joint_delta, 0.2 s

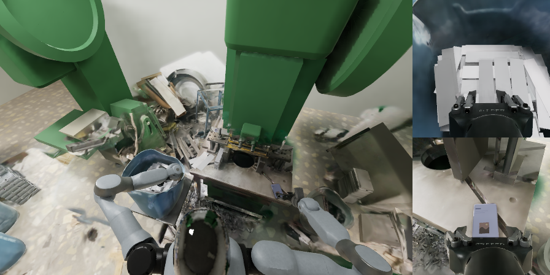R joints 4 -4 -75 95 83 -18 -5, 443 -544 66, 61 6 -79, 9 -100 0, 84. L joints 148 43 -87 -101 -158 -42 -84, 494 358 123, 19 54 -82, 94 -33 0, 44. Camera -69 -19 1238, 67 2 -74, 1 -100 -2

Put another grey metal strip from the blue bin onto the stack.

R500500500500500500500501 L516494486504511505496501
